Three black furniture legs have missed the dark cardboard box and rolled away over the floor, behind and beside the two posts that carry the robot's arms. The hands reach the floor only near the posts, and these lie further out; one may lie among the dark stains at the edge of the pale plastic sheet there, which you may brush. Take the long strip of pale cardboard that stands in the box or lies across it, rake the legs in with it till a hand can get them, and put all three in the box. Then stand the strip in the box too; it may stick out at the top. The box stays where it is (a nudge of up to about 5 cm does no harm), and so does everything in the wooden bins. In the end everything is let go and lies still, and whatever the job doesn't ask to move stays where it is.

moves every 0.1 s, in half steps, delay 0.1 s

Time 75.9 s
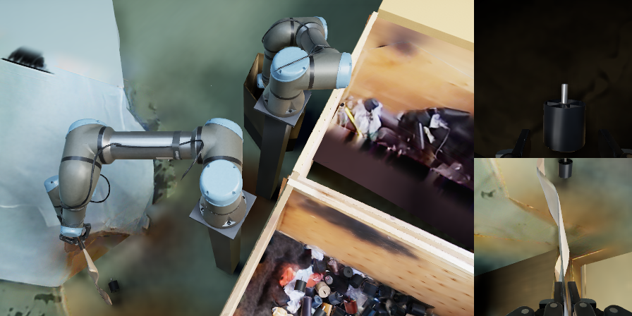C564 R341933354520576438590511543007 L570999574492598480490519598065

R522514518
R526510520504502496493
R516504514
R516500516502500496493
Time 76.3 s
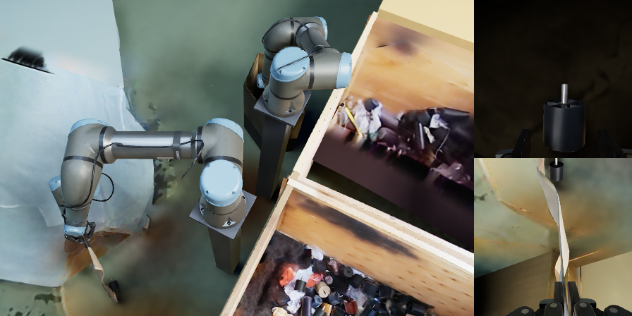C564 R345936357522576439590508543007 L570999574492598480490519598065

R516494518
R524494522502500498493
R524494522504500498492
R522494522
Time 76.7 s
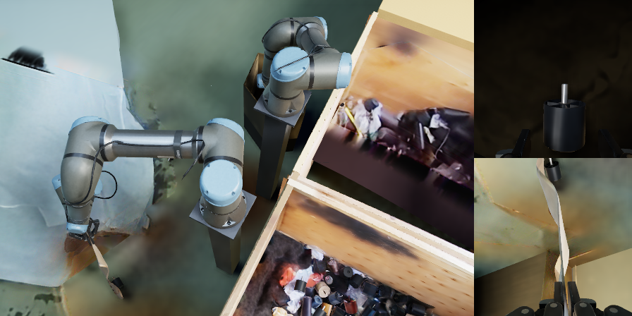C564 R349936360524576440590506543007 L570999574492598480490519598065

R520494522502500498493
R522494520502502498492
R522494520
R522494520502500498492
